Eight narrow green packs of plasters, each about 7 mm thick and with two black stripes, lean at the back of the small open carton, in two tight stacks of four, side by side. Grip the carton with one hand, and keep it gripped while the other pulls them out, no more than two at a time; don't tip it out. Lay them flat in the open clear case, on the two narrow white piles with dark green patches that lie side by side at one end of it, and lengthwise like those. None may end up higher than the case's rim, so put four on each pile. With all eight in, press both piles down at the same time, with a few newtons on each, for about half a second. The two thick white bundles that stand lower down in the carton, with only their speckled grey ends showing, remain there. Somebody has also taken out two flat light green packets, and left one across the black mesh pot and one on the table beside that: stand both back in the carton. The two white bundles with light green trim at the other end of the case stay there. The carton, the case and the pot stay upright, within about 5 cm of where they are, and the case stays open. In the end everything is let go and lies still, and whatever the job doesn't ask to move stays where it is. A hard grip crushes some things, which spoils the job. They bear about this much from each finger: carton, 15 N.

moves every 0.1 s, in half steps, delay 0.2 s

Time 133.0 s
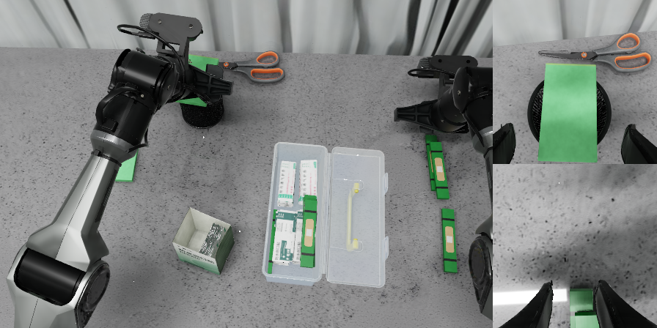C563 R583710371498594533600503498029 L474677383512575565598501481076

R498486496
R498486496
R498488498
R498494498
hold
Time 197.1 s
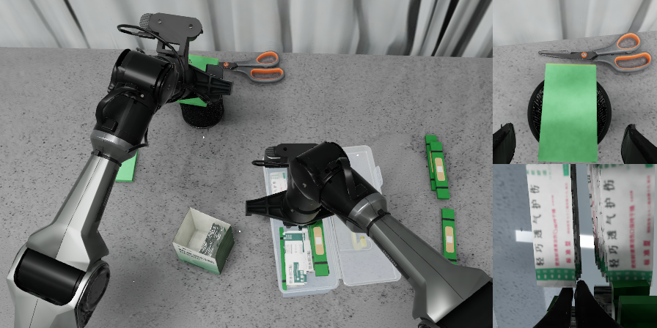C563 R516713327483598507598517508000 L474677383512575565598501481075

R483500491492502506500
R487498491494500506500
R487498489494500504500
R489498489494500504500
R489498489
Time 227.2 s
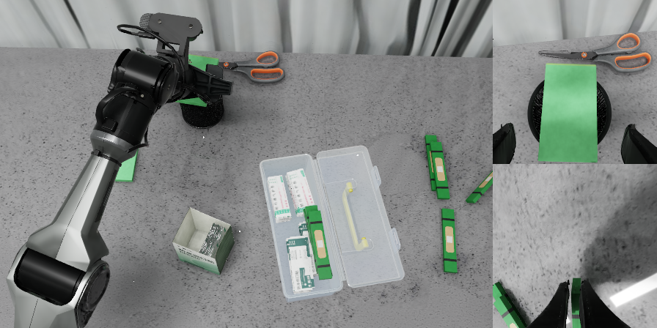C563 R612713352469583546562554443006 L474677383512575565598501481075

R492496492
R492496492498498506495
R492494492
R491492490
R491490490
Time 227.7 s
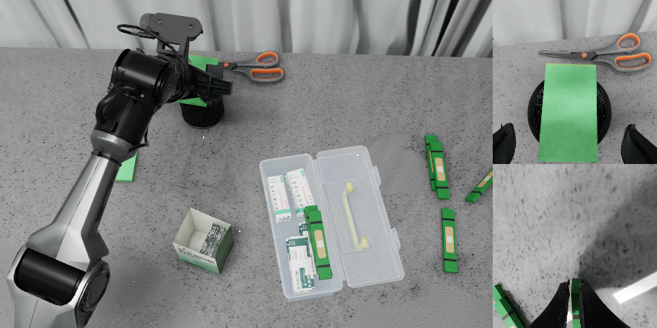C563 R612714353466583545560556443006 L474677383512575565598501481075

R491488490
R491488490
R491488490
R491490490
R494490492
R494490492
R494492494
R496494496
hold
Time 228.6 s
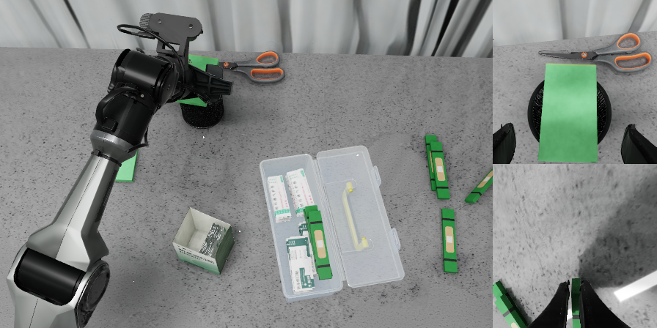C563 R611713352465582545560556443006 L474677383512575565598501481075

hold
hold
hold
R500500500500502500522
R500502500500502500522
R502500500500502500516
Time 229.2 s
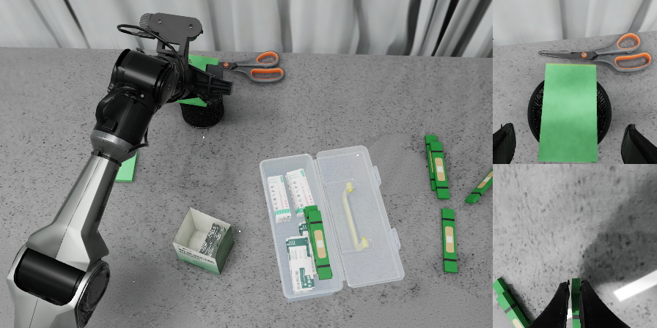C563 R611713352465582545560556443008 L474677383512575565598501481075

hold
R504498500
R508496498
R512494493
R515490489
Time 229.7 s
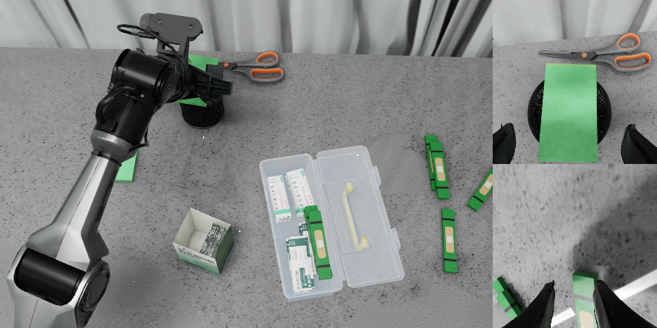C563 R611713352465582545560556443026 L474677383512575565598501481075

R515488485
R515486485
R511482487500500494500
R508476492499502490500
R506470494499504486500
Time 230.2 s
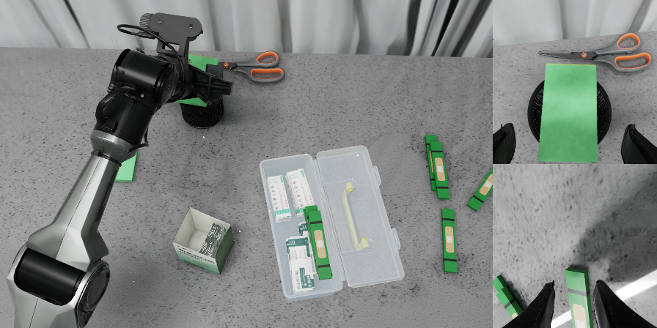C563 R613711349466582545559556442026 L474677383512575565598501481075

R504468498497508484500
R494472494495506480500
R481474489493504476500
R471478480490500468500
R462486472486498465500
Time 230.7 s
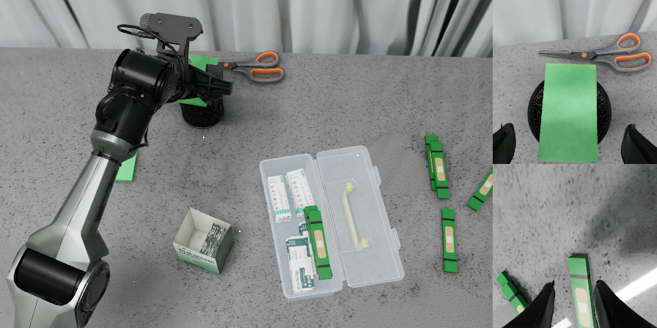C563 R613704347476586544561549438026 L474677383512575565598501481075

R460492468484498461500
R464494470484498461500
R483498481490498470500
R491500484492498472500
R493502486493500474500
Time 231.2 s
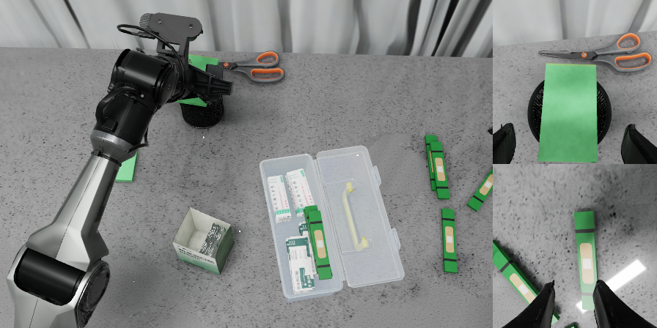C563 R602699340493593535572529437026 L474677383512575565598501481075

R495502488492500472500
R498502492493498474500
R504504496495498480500
R506506496495498482500
R508506496495498482500
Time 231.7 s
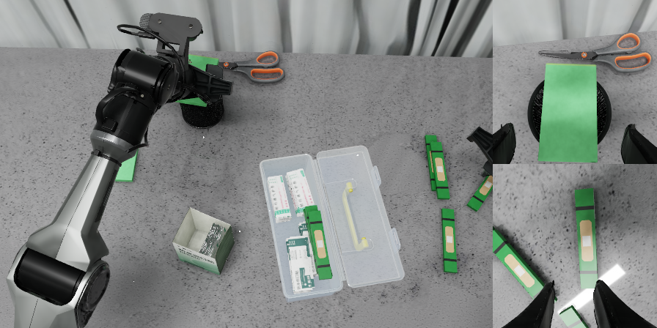C563 R597698337502595531574520436026 L474677383512575565598501481075

R508506496493498480500
R506504494493498478500
R508506496493498480500
R512506499495498482500
R518508503497498486500
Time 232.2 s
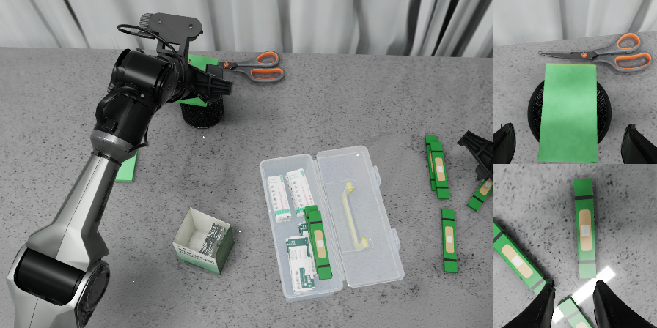C563 R595697335507595529575514436026 L474677383512575565598501481075

R520508505497498486500
R520508505497498488500
R520508507497498488500
R518508505499498490500
R512508507500500492500
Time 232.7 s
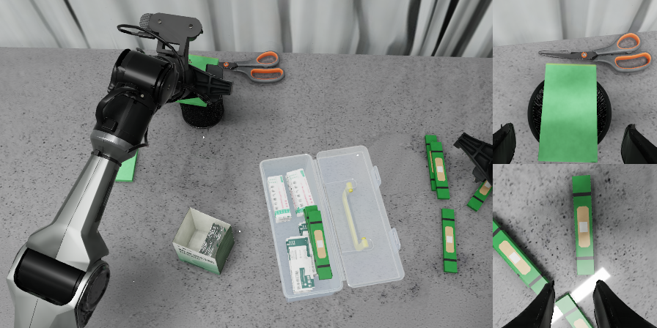C563 R596697334510595528576511436026 L474677383512575565598501481075

R506506508
R504504504
R502502502
hold
hold
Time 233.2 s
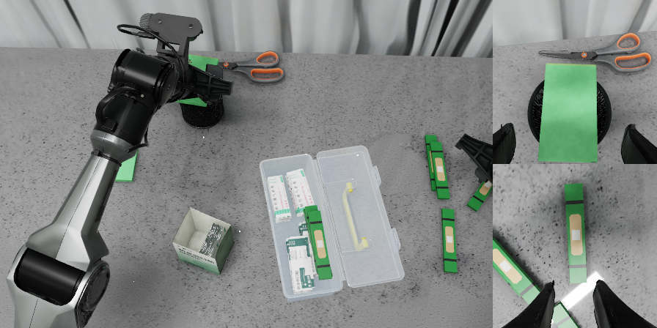C563 R597698335513595527576508436026 L474677383512575565598501481075

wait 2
R504508504
R507516510498498498500
R513532517498498498508
R519544523496496496508
R523550525496496494500
